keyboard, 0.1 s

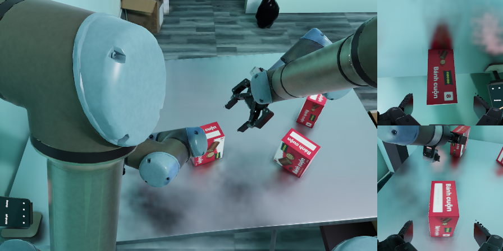R 128 705 559, -66 71 -25, -35 0 94, 87. L -259 744 463, -89 42 15, -16 -1 -99, 88. Camera 859, 0 80 60, 100 1 0

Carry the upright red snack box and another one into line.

R> a5 f4 L> a7 f3 e1 x1
